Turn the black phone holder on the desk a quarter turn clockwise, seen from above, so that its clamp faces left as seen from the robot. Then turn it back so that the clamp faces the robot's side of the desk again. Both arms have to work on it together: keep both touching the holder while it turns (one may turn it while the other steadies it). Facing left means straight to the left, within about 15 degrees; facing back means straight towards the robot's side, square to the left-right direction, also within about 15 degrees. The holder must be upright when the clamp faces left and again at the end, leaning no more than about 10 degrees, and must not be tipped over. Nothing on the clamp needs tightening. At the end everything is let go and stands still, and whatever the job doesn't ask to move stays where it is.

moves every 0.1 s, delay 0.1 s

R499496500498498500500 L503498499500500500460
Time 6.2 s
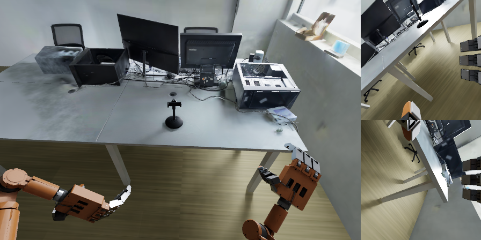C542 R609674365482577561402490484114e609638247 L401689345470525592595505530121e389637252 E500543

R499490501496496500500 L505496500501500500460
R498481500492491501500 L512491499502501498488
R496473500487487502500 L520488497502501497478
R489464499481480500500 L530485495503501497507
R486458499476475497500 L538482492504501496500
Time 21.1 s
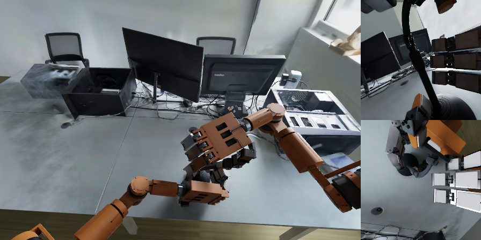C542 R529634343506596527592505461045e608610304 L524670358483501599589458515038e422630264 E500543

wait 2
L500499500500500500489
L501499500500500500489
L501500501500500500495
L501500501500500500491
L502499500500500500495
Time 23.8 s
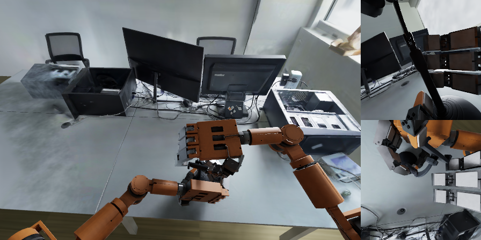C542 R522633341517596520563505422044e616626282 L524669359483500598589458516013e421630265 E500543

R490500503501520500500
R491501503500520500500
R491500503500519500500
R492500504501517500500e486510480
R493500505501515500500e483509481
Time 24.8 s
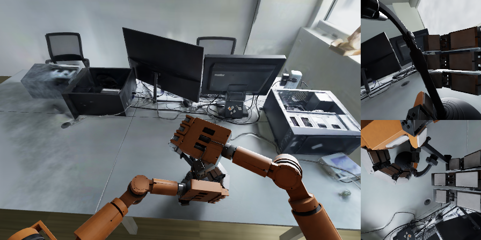C542 R513633344526597506506504400044e603636260 L524669359483500598589458516013e421630265 E500543

R495499506500514500500
R495499506500515500500
R495499506500515500500
R495500505500515500500e463495475
R495500506500516500500e463492476
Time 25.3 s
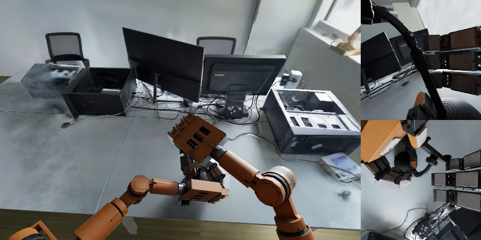C542 R510633347526597498479504402044e583636246 L524669359483500598589458516013e421630265 E500543

R495499507501516500500
R495500507500515500500
R496501507500515500500e462483479
R497501505500513500500e474486486
R499501503500506499500e491495497 Le500500499
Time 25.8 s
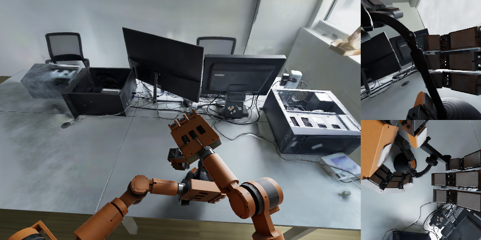C542 R508633351524597491452504412044e565629235 L524669359483500598589458516013e421630265 E500543

Re503502505 Le500500499
Re509505508 Le500500500
R500501502500504500500
R500501502500504500500e497498500 Le500500499
R499500500500502500500e503502504
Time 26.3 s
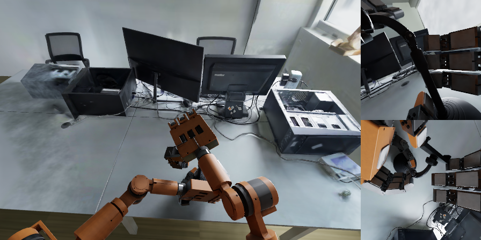C542 R508634351524596489447504415044e562628235 L524669359483500598589458516013e421630265 E500543

R500500502500502500500
hold
Re502501502
Re504502502
hold
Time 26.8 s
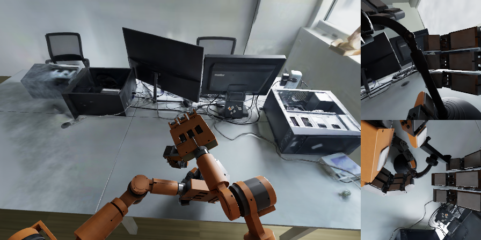C542 R508634352524596489446503416044e563629236 L524669359483500598589458516013e421630265 E500543

hold
hold
R501500499500498500500
R501500498500497500500
R502501496500492500500
R502500494500487500500e554520539
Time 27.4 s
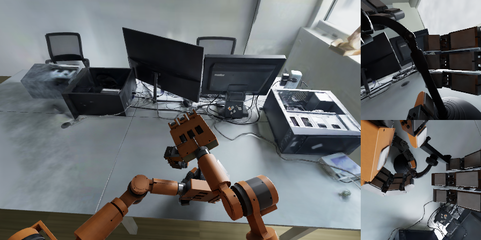C542 R508634351524596490449504414044e567630239 L524669359483500598589458516013e421630265 E500543

R503500493500485500500e562518545
R505500494501485499500
R505500494500485500500
R505500493500484500500
R506500493500484499500
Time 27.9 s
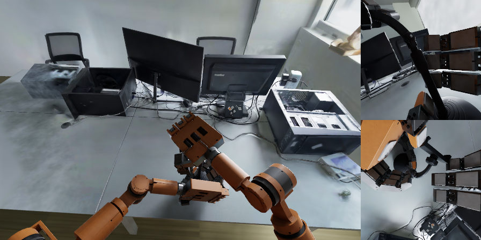C542 R509634348526597497473504404044e593636257 L524669359483500598589458516013e421630265 E500543

R507500494500485499500
R505500493500485500500
R506500495500485500500e551481533
R507500496500486500500
R508499496500487500500
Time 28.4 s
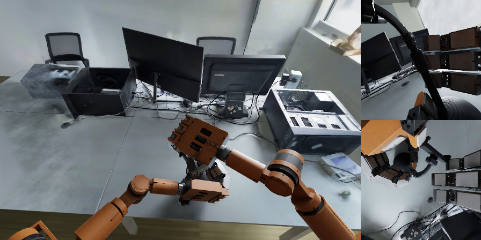C542 R512634345526596505500505400044e618630273 L524669359483500598589458516013e421630265 E500543

R507499496500487500500
R506500496499488500500
R507499497499490500500
R507499497499490500500
R506499498499490500500
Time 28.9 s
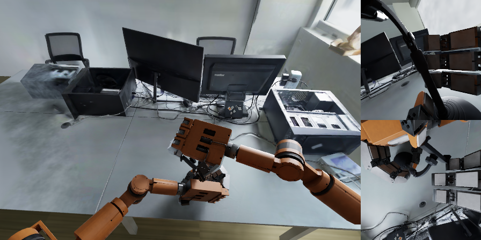C542 R514634343524596511522506403044e636618286 L524669359483500598589458516013e421630265 E500543

R506499498499491500500e514484509
R506499498499491500500e505498499
R505500495498490501500
R506500495498488501500
R507500495497486501500
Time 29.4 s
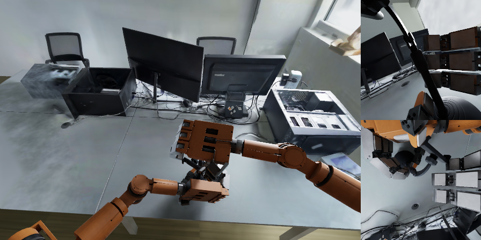C542 R517633342522596517542506409044e640612290 L524669359483500598589458516013e421630265 E500543

R509500496498483500500e483513496
R511499496499480500500e480510501
R511499496499479501500
R511498498499479501500
R512499499500478500500
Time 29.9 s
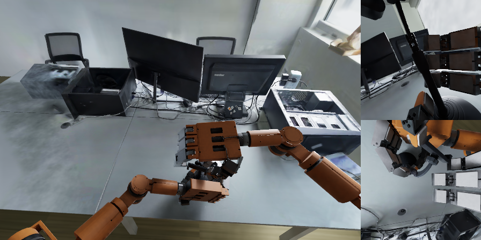C542 R522634341516596521567505426044e633614292 L524668360483500598589458516013e421630265 E500543

R511499501500479500500e472492522
R508498499500485500500e475497514
R504498500500491501500
R502498500500495501500
R501498500
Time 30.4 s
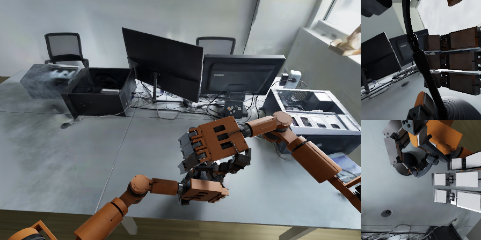C542 R526634341510597524584505447044e623611300 L524668360483500598589457516013e421630265 E500543

hold
R502498500
R502499500
R501499500
hold
hold
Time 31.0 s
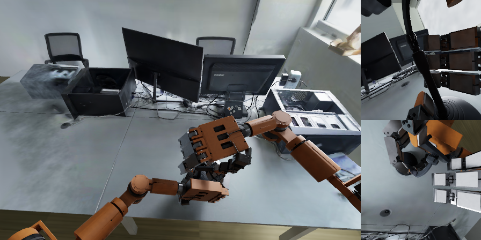C542 R526634341509596525585505447044e623611300 L524668360483500598589458516013e421630265 E500543

L497500500500500500533
L494500499500500500533
R500500500500500499540 L493500499500500500525
R500499500500500500540 L493500499500500500513
R501495500500500500540e494504498 L495500497
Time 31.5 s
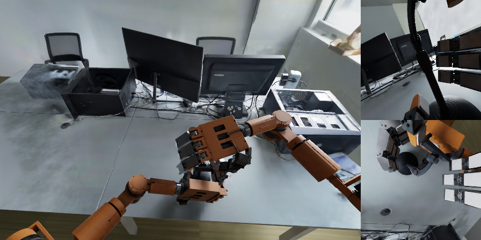C542 R526634342509596525585506448077e623610300 L522668359483500599589458515060e420631264 E500543

R501491499499500500531e493504498 L498501495
R502481498500500500513 L499500487
R504473497 L499499481e488505489
R508468493 L500497470e485507482
R510467489e502500498 L500495463
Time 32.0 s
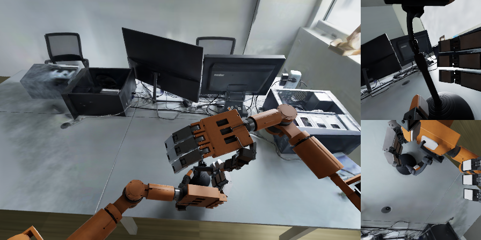C542 R528625340510596525585505448114e623610301 L521668353483500599589457516060e416633260 E500543

R511470483e502505494 L503493455
R512475479 L504492450
R510483483 L503493461
R508490488 L502495471
R503496494e498505496 L501497486
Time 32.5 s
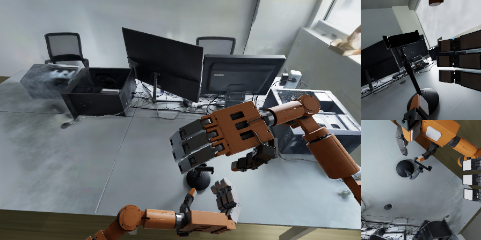C542 R533612331509596525585506448114e626610299 L523664331483501599589457515060e411636246 E500543

Re494504498 L500499496e503500493
Le503500496
hold
hold
hold
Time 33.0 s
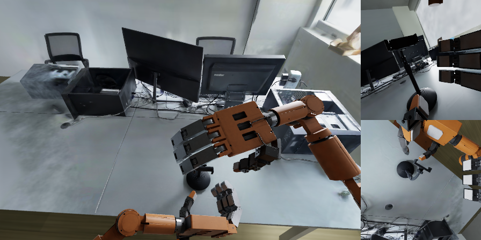C542 R534611331509596525585506448114e626611298 L522664329483500599589458516060e411636243 E500543

hold
hold
hold
hold
hold
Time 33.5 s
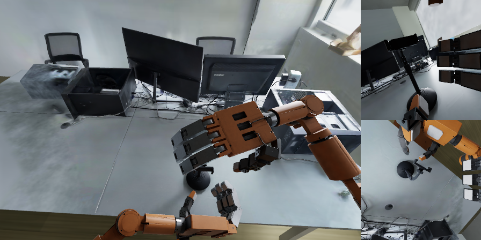C542 R534611331509596525585506448114e626611298 L522664329483500599589458516060e411636243 E500543

hold
hold
hold
hold
hold
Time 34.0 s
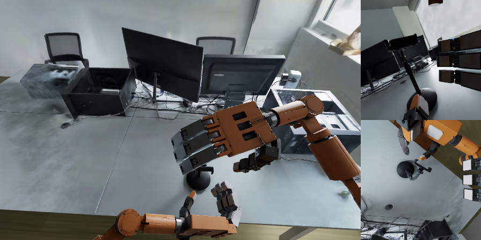C542 R534611331509596525585506448114e626611298 L522664329483500599589458516060e411636243 E500543

done
